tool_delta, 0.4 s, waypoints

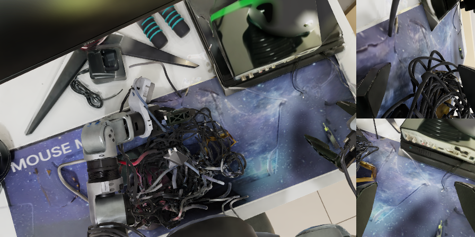R 269 665 108, -56 59 58, 73 3 68, 82. L 7 804 153, 82 47 32, 55 -81 -20, 73. Camera 843, 0 99 17, 100 0 0

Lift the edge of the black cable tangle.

L496509505496485521509
